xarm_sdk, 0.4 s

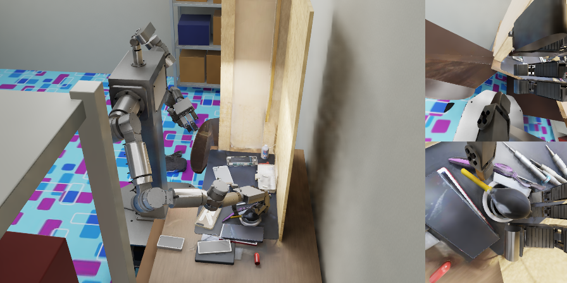R 520 -322 36, -9 -7 -99, -96 -27 10, 92, tips -59 -43 149, -88 -147 147, -64 -167 144, -6 -90 64. L 181 204 111, 22 -2 -98, 71 -68 17, 21, tips -57 92 118, -57 116 114, -34 141 123, -11 105 31. Camera 494 -1623 1291, -8 82 -56, 99 10 0
right.set_servo_cartesian([519.8, -322.5, 36.3, 174.1, -2.3, -74.1])
right.set_gripper_position(629)
right.move_thumb(-59.5, -42.6, 148.7)
right.move_index(-87.7, -147.3, 146.8)
right.move_middle(-63.6, -167.0, 144.1)
right.move_ring(-5.7, -90.1, 63.9)
left.set_servo_cartesian([181.0, 203.7, 110.9, 169.8, -7.9, 47.6])
left.set_gripper_position(140)
left.move_thumb(-57.1, 92.2, 118.4)
left.move_index(-57.2, 116.3, 114.4)
left.move_middle(-34.1, 141.5, 123.1)
left.move_ring(-11.3, 104.8, 31.4)

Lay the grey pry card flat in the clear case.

right.set_servo_cartesian([517.4, -321.1, 34.2, 173.9, -2.4, -73.8])
right.set_gripper_position(637)
right.move_thumb(-59.4, -42.8, 148.7)
left.set_servo_cartesian([181.0, 203.8, 110.8, 169.9, -7.8, 47.6])
left.set_gripper_position(148)
left.move_thumb(-57.1, 92.7, 117.8)
left.move_index(-56.9, 115.4, 113.8)
left.move_middle(-33.9, 140.9, 122.9)
left.move_ring(-11.3, 104.8, 31.3)
